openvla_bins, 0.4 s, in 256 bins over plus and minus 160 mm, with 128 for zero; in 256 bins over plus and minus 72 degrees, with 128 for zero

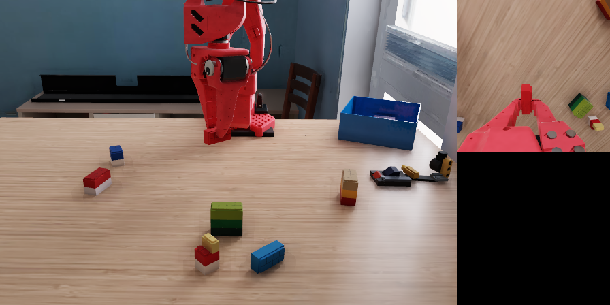R -9 -29 494, -2 95 30, 56 26 -79, 10. Camera 245, 0 -92 -40

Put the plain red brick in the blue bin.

195 123 141 131 114 119 10
